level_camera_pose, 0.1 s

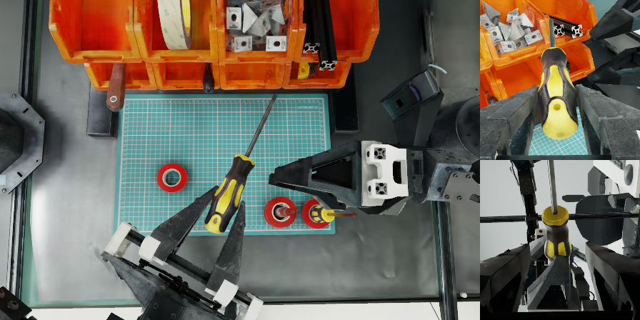R 56 343 38, -100 2 7, 2 100 -1, 43. L -11 343 6, 48 16 87, 87 2 -48, 27. Camera 678, 2 99 16, 100 -2 0
R514586259400502507502600499043 L497586252548516587587502452027

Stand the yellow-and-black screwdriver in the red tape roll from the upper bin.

R513585260400502507502600499044 L497586251548516586587501451000
